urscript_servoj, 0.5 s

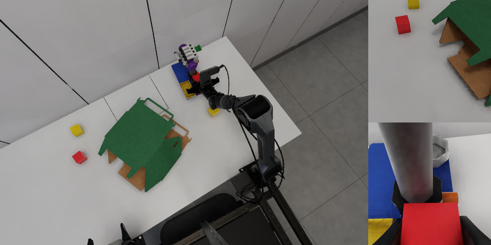R joints 3 125 -59 16 -29 -9, 522 -319 55, 84 -11 -53, -13 -99 -1, 40. L joints 1 -1 -30 -4 67 6, 102 291 247, 84 -7 -54, -10 -99 -2, 100. Camera 79 19 1038, 27 -16 -95, -51 -86 0
servoj([0.0524, 2.1790, -1.0292, 0.2810, -0.5034, -0.1611]) # right
rq_move(154) # right
servoj([0.0100, -0.0156, -0.5206, -0.0646, 1.1659, 0.1011]) # left
rq_move(0) # left

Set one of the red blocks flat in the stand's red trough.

servoj([0.0620, 2.1396, -0.9831, 0.3077, -0.5121, -0.1785]) # right
rq_move(115) # right
